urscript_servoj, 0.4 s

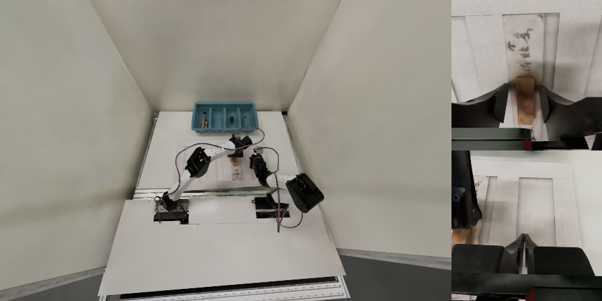R joints 28 70 9 34 24 11, 288 -218 59, 91 4 -42, 4 -100 1, 2. L joints -55 140 120 -55 -26 -53, 337 -90 35, 50 6 -86, 3 -100 -6, 55. Camera -181 -1 968, 51 -3 -86, -3 -100 1
servoj([0.4970, 1.2263, 0.1625, 0.5961, 0.4185, 0.1903]) # right
rq_move(248) # right
servoj([-0.9617, 2.4484, 2.0954, -0.9544, -0.4614, -0.9166]) # left
rq_move(91) # left

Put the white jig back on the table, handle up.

servoj([0.4970, 1.2288, 0.1650, 0.5974, 0.4185, 0.1903]) # right
servoj([-0.9536, 2.4372, 2.0859, -0.9329, -0.4318, -0.9166]) # left
rq_move(93) # left
